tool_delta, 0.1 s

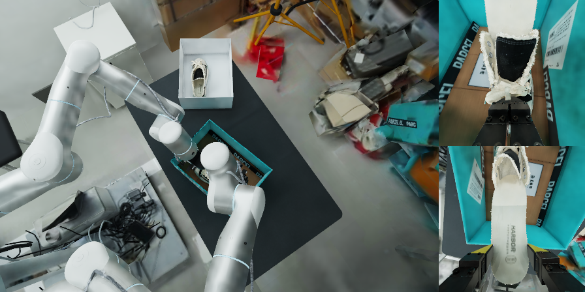R 105 1098 94, 31 93 -21, 58 0 82, 56. L -84 1241 228, 29 94 -20, -57 0 -82, 0. Camera 1309, 0 96 26, 100 0 0

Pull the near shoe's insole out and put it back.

R517500505500500499459 L497501502500499500500
